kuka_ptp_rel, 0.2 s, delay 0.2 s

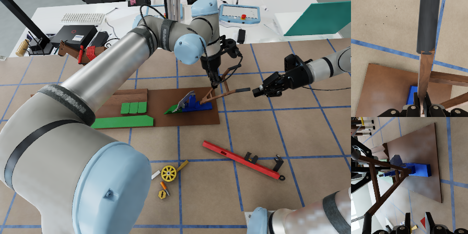R joints 59 -64 94 -75 -46 -47, 556 -334 163, -9 86 -49, -12 -50 -86, 23. L joints -117 -139 -51 -83 73 49, 617 -172 142, -18 -26 -95, -95 -21 24, 9. Camera 219 -14 696, 41 3 -91, -2 -100 -5

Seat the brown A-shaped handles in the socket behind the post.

R: GRIP(22.6)
L: PTP_REL {A1 0.29, A2 1.28, A3 -2.11, A4 1.88, A5 -0.69, A6 0.70}
L: GRIP(0.0)
